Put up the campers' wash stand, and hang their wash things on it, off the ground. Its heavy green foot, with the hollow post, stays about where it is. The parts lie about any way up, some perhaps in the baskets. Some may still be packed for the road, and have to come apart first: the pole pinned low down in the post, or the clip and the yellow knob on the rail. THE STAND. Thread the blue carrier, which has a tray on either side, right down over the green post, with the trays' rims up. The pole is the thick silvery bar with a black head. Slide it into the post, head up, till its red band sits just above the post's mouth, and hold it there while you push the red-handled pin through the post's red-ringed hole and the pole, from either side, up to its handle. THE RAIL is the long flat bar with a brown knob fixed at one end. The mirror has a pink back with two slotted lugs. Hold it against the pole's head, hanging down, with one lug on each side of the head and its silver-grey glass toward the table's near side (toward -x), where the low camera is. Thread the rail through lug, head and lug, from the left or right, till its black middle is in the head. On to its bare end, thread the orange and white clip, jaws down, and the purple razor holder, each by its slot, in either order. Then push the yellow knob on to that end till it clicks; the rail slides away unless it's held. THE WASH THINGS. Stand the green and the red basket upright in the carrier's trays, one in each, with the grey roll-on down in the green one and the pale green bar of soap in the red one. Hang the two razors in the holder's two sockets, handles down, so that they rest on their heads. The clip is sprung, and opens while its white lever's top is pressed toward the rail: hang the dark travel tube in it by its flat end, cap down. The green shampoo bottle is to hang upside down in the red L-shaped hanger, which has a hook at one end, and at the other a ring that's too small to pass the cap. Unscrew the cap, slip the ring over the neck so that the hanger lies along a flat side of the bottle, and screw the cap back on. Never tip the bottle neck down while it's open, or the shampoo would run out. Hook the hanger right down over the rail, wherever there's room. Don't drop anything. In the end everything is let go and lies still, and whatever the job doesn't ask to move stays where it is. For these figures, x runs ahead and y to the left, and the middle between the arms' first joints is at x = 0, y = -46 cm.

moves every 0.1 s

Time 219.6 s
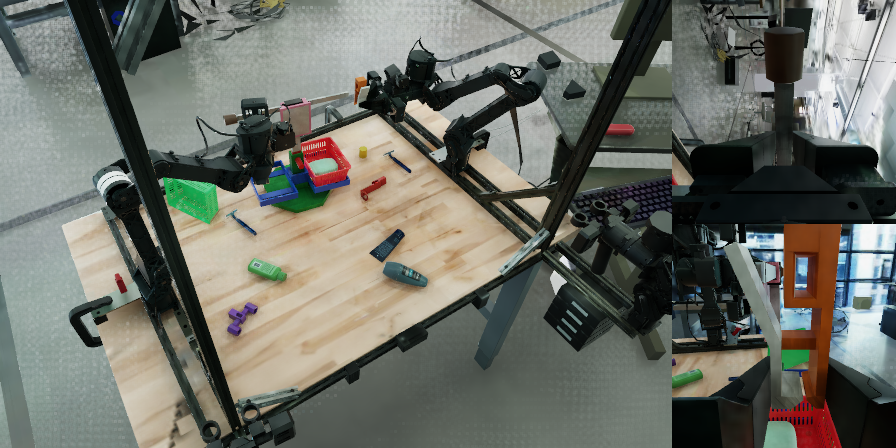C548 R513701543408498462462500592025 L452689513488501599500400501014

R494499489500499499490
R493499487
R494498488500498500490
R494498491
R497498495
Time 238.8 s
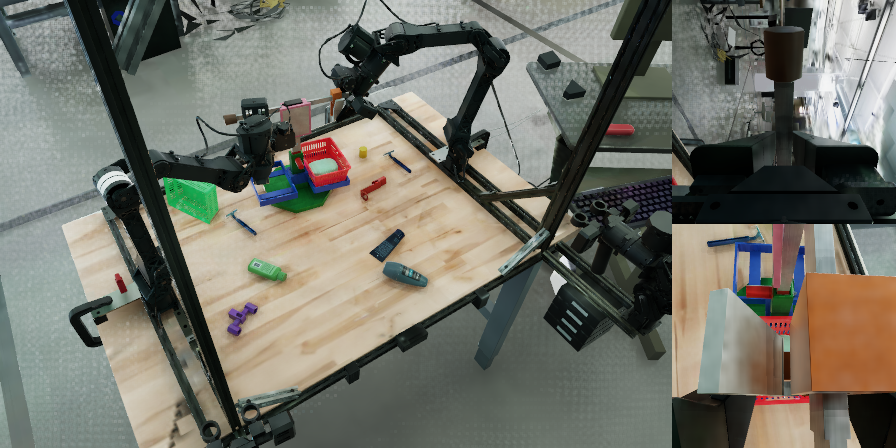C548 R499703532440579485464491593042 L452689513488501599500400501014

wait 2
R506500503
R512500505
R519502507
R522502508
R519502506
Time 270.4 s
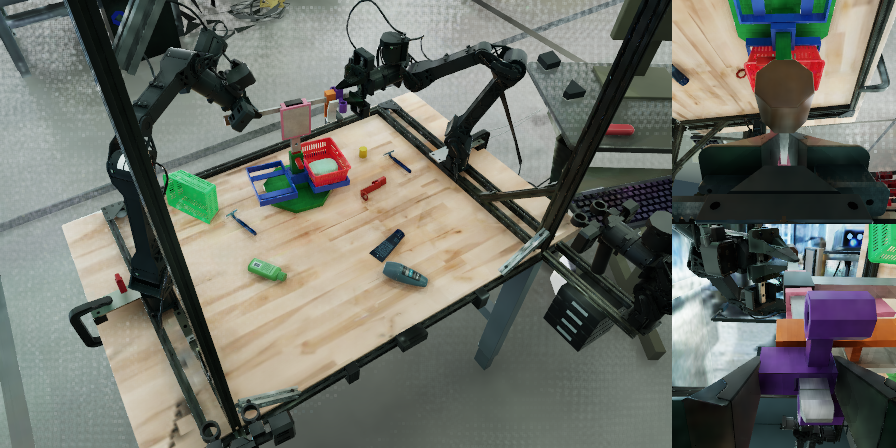C548 R500688529420500440498600502038 L454689511564572526463498593006

R495500499
R495500499
R495500498
R496500499
R500500501
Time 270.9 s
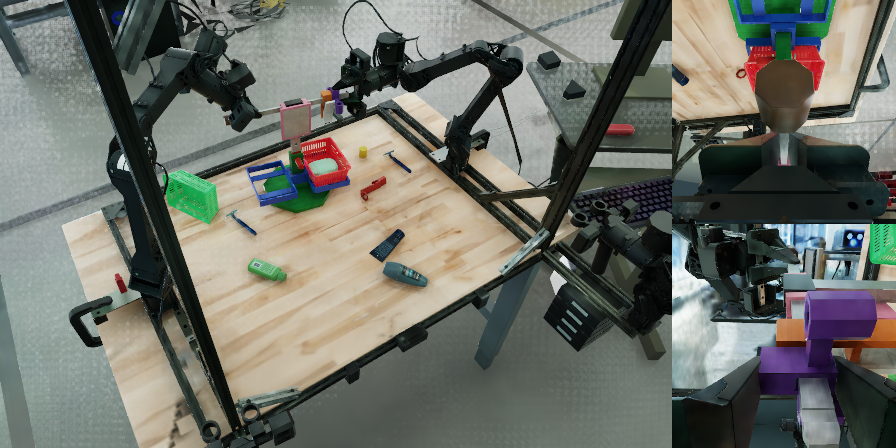C548 R498688528420500440498600502038 L454689511564572526463498593006

R503500501
R502501501
hold
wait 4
R501500500499500500514
R501500500499500500510
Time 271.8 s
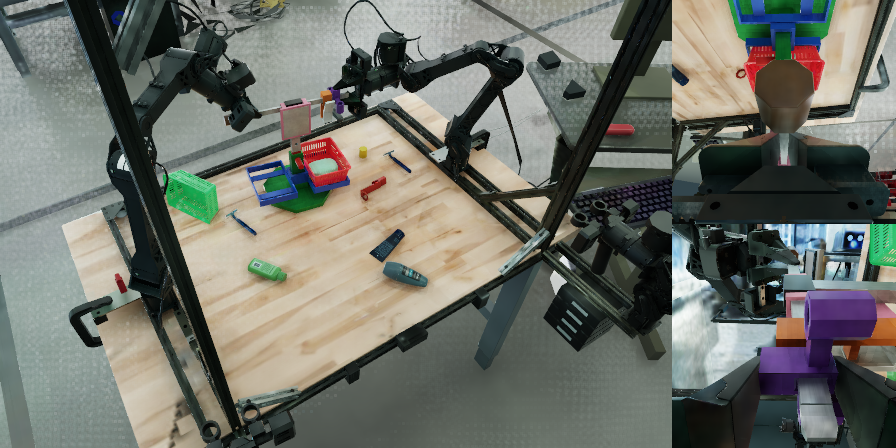C548 R499688528420499440497600502042 L454689511564572526463498593006

R500501500500500500509
hold
hold
hold
R509502508
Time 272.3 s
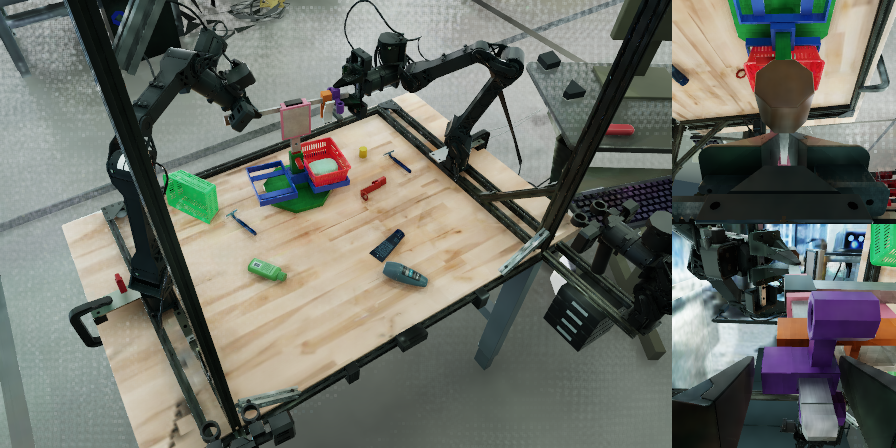C548 R499688529420499440497600502047 L454689511564572526463498593006

R518502516500501499500
R516508526498504494500
R510511531497506490500
R505508521498505493500
R501511520498506491500
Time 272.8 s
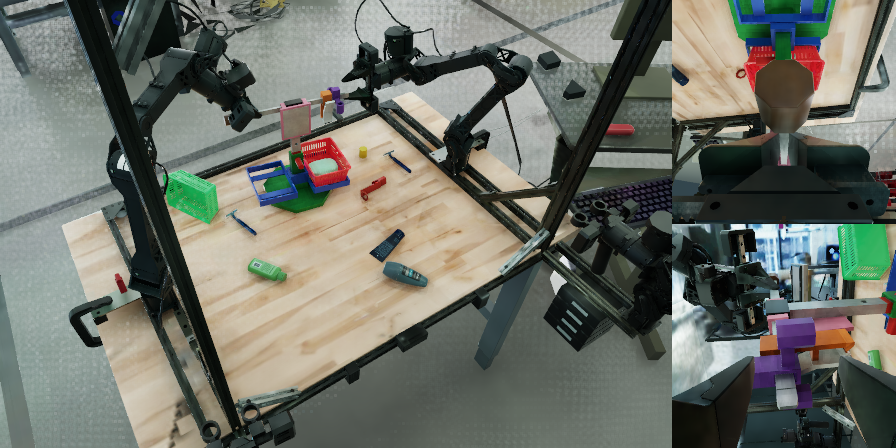C548 R505691540416506446507600499047 L454689511564572526463498593006

R498516525497509487500
R499520530497512484500
R501523526498511483500
R504525521499510483500
R506527517499509482500
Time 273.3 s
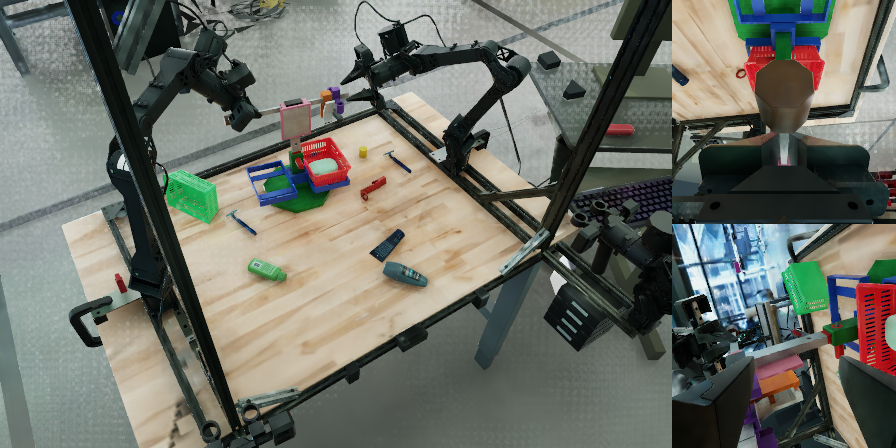C548 R506702553413528461534594492047 L454689511564572526463498593006

R508528513500508481500
R509529511502507481500
R510530507502505480500
R511530505503503480500
R513529503503502480500
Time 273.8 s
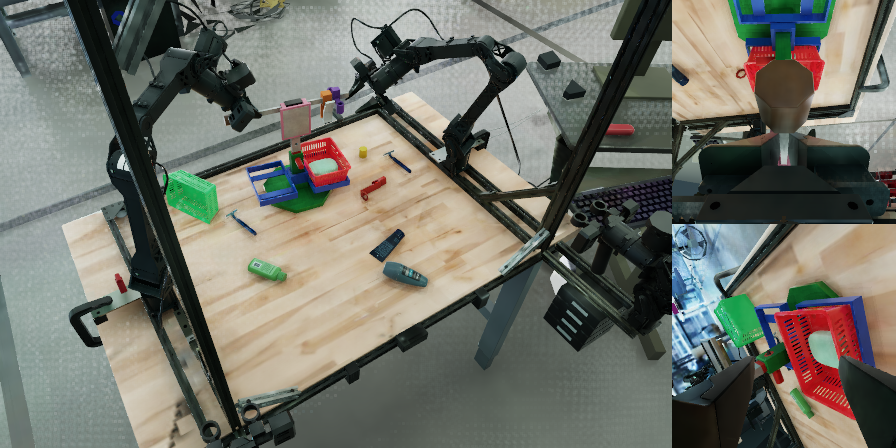C548 R512717557424558470563577491047 L454689511564572526463498593006

R514529502503501480500
R514526501504499480500
R514525500504497480500
R513524499504496481500
R512524500504496481500
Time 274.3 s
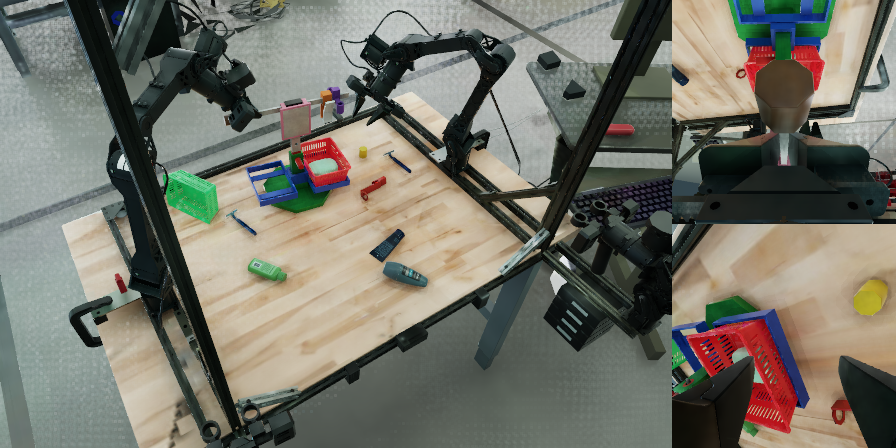C548 R519730557449582472585552498047 L454689511564572526463498593006

R511523500504495481500
R510522501503494481500
R507523501503493481500
R505524502503493481500
R502523502502494483500
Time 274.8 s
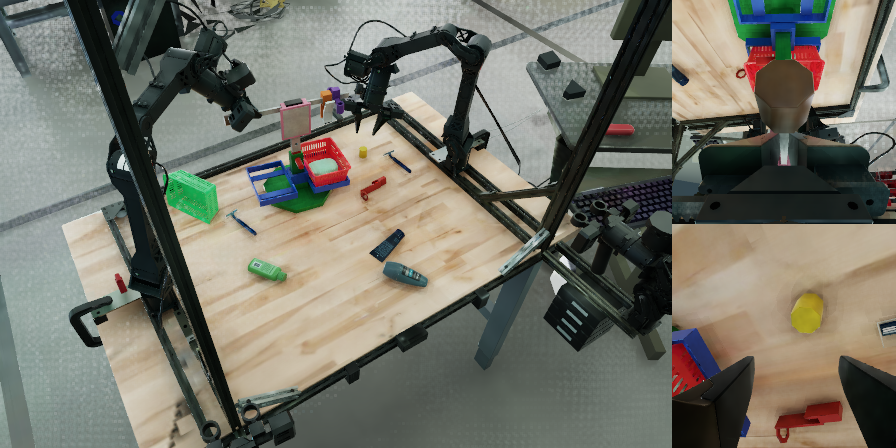C548 R524741557482594473597522511047 L454689511564572526463498593006

R500519502501495486500
R499516501501495489500
R499510501501496493500
R500509501501498494500
R499508501501498495500
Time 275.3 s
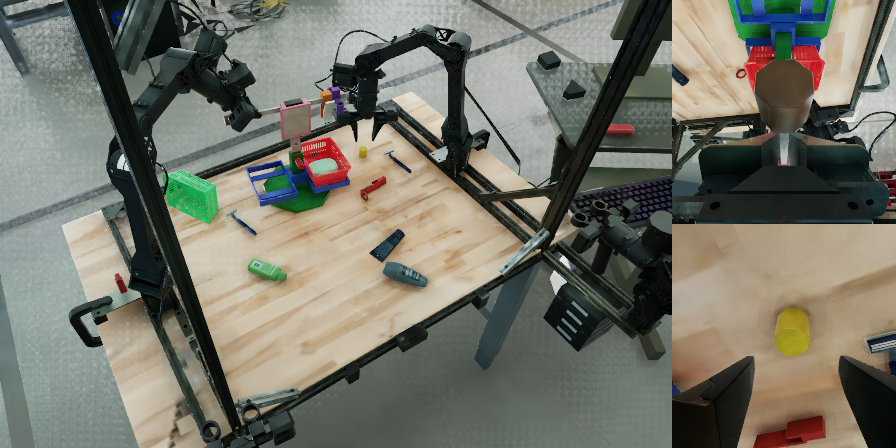C548 R524747558497596473598508517047 L454689511564572526463498593006

R498507501500499496500
R499505501500499497500
R499505500500499497500
R499506500500499497500
R499505501500499498500
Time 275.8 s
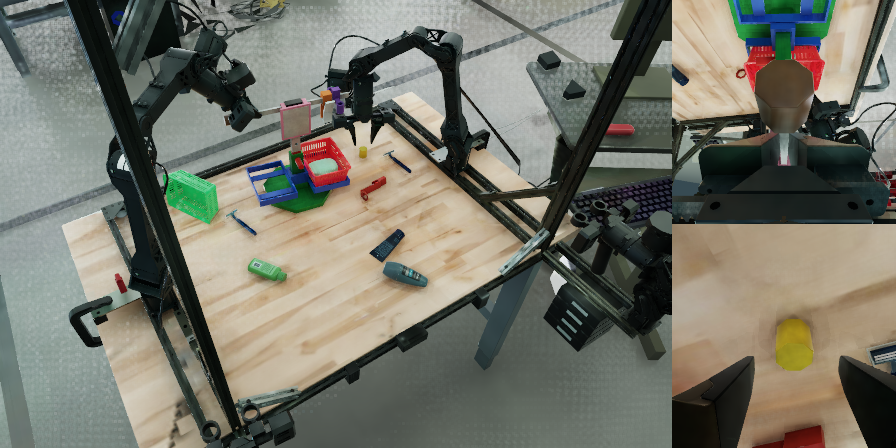C548 R523750558504596473598502519047 L454689511564572526463498593006

R499505501500499498500
R499502500
R500501500
hold
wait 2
R501510498
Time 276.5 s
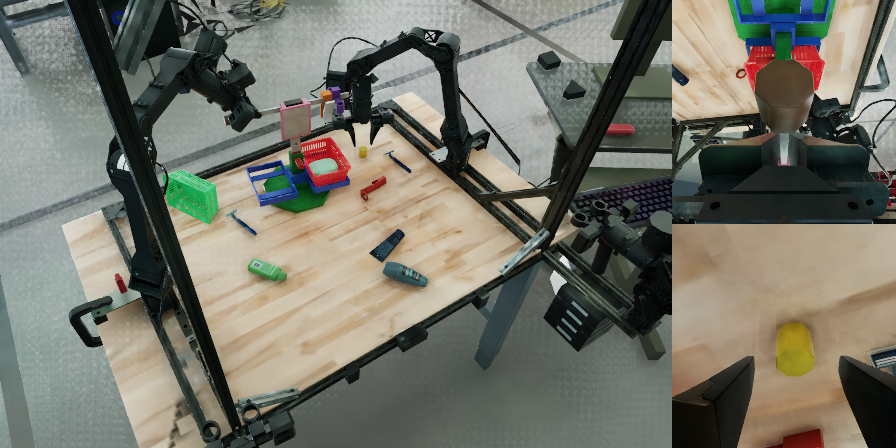C548 R523752558506596473598500520047 L454689511564572526463498593006

R501519496
R501522494
R501521494
R500512497500501499460
R500504499500500499460
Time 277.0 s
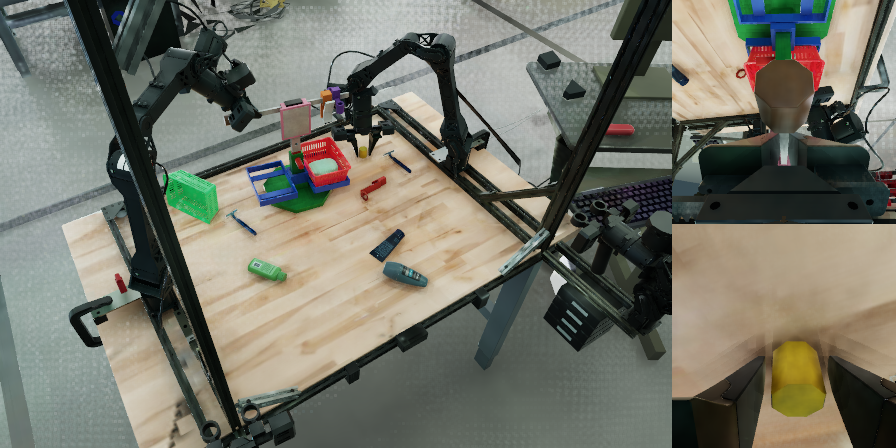C548 R524760556506596474598500520029 L454689511564572526463498593006

R499500500500500500465
R500500500500500500478
R500500500500500500478
R500500500500500500478
R500488500
R500477500
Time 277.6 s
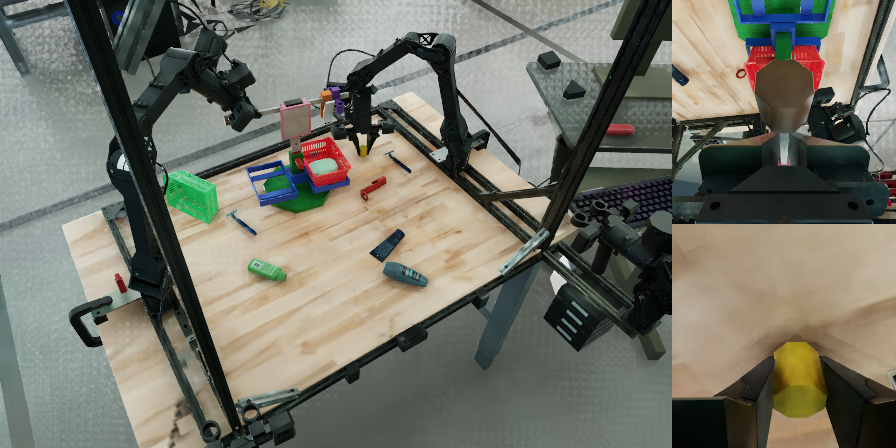C548 R524757556506596474598500520023 L454689511564572526463498593006

R500471500
R500471500
R500483500
R500494499
hold
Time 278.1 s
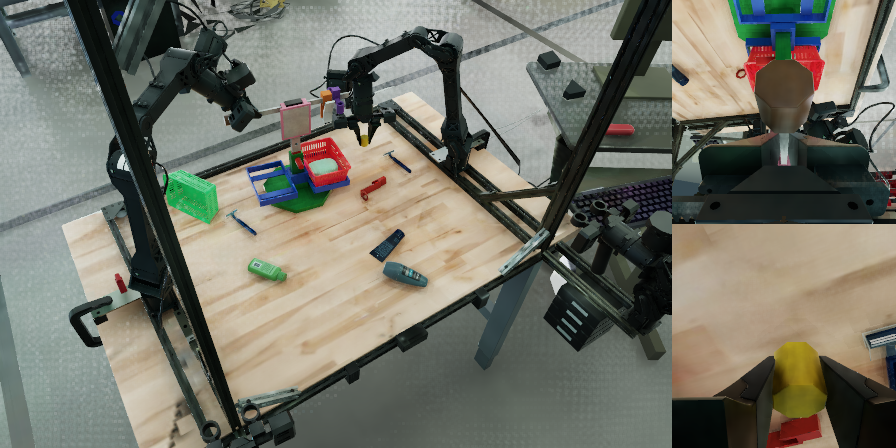C548 R524749556506596474598499520023 L454689511564572526463498593006

hold
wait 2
R499494498498499505490
R498487496497499510490
R498480493495498516490
R498477491495498519490
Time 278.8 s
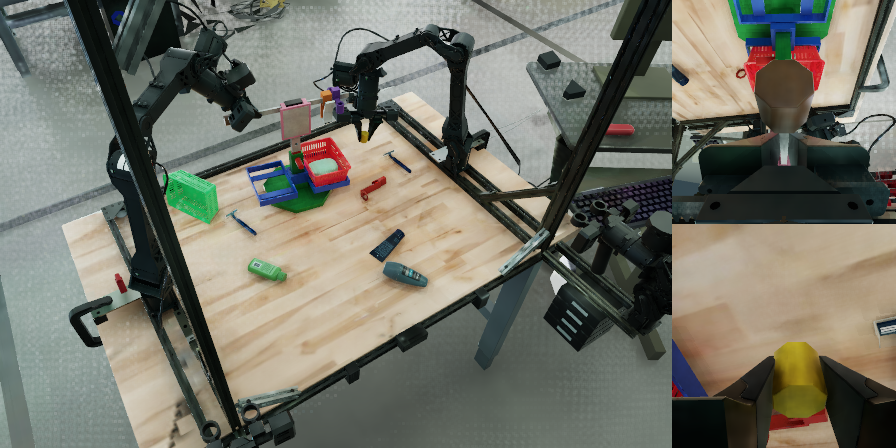C548 R523743554492595469597515521023 L454689511564572526463498593006

R498475490495497519490
R498475490494498519490
R497474491494498519490
R498475491495497519490
R498475491495497519490
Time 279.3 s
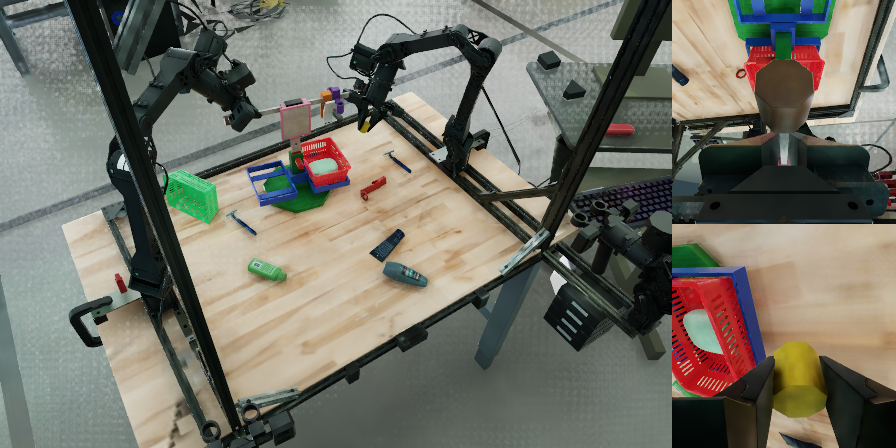C548 R521731549463584460585548521023 L454689511564572526463498593006

R498475490494498520490
R498474491494498520490
R498475490495498519490
R498474491495498519490
R498474490495497519490
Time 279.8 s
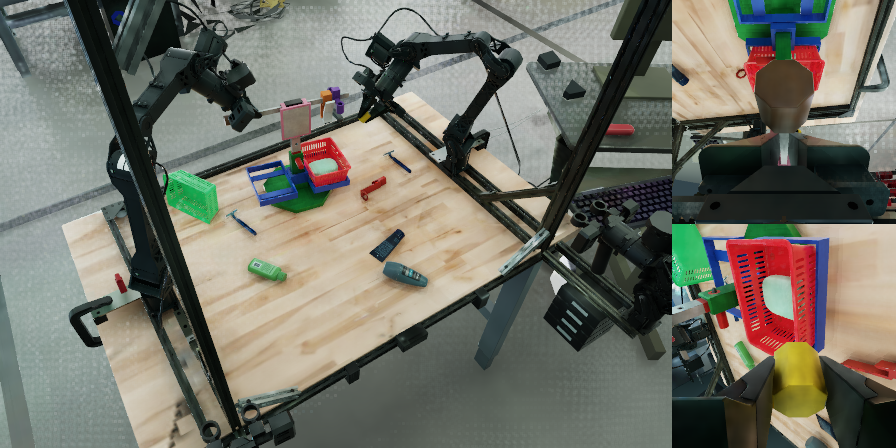C548 R519718545439563451563575518023 L454689511564572526463498593006

R499474490494497519490
R499474490494498519490
R498473491495498519490
R499474491495498519490
R499474491495497519490
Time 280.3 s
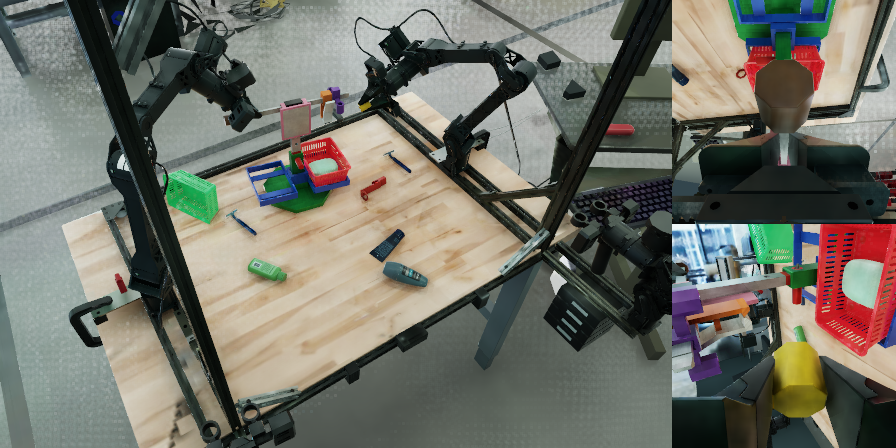C548 R518706541426538445537592513023 L454689511564572526463498593006

R499475491494497519490
R499474491494498519490
R500474491494498519490
R500477492495498517490
R500480494496498514490
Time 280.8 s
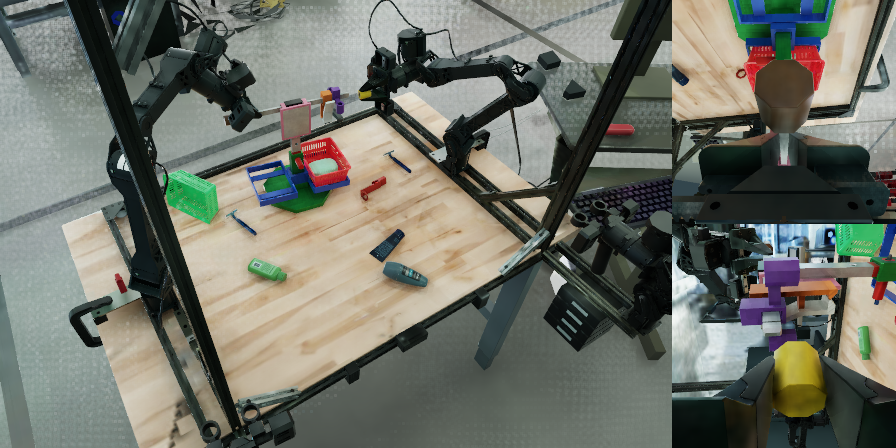C548 R517692536420504440503600503023 L454689511564572526463498593006

R500489496498499508490
R500497499
hold
hold
hold
R495500498
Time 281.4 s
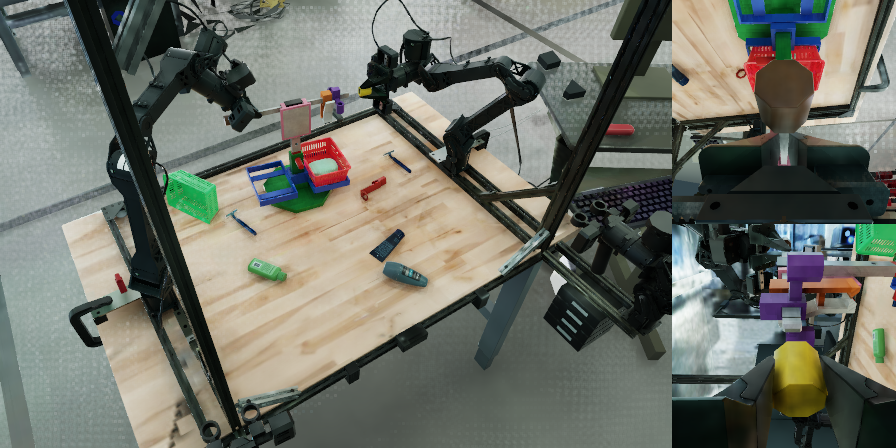C548 R516690535421500439498600502023 L454689511564572526463498593006

R489499496
R486498495
R488498495
R492499496
R493499497
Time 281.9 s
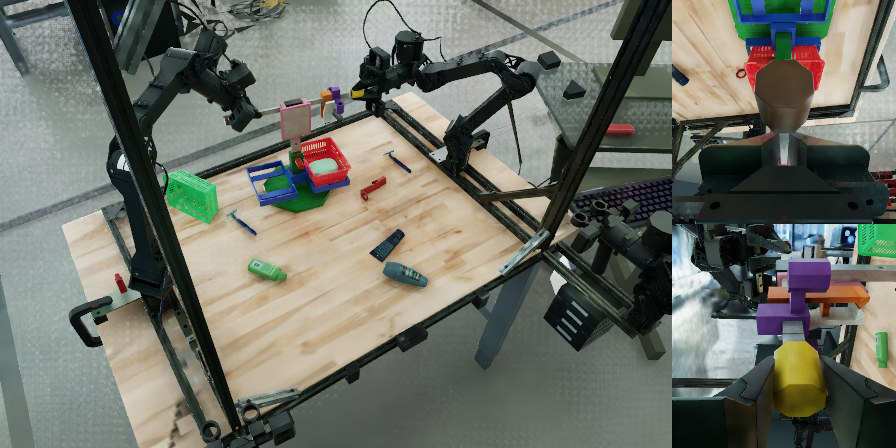C548 R511690533421500439499600502023 L454689511564572526463498593006

R493499498
R496499498
R497499499
R496500498
R495500498
